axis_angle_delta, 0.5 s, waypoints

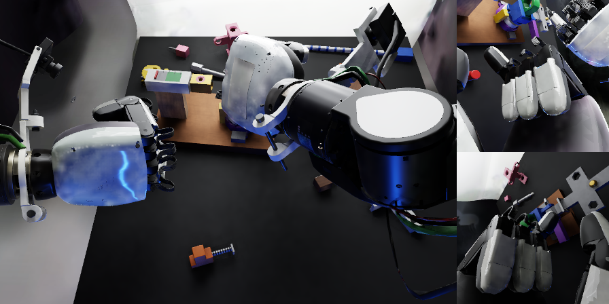R 455 -47 102, 26 -20 -94, -69 -72 -3, 28, tips 40 99 67, 43 45 72, 23 74 4, 38 72 -9, 49 71 -26. L 438 159 81, 55 -12 -82, -18 -98 2, 18, tips 34 -95 73, 34 -49 74, 17 -76 7, 31 -76 -4, 42 -80 -24. Camera 138 46 463, 56 0 -83, -4 -100 -3

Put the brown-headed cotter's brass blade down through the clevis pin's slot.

right position: -6.3 -1.5 -2.3; rotation: 0.10 0.15 -0.98 23.5; gripper: 3.4
left position: 0.0 0.0 0.0; gripper: 2.4; thumb: 0.0 0.0 0.0; index: 0.0 -0.1 0.0
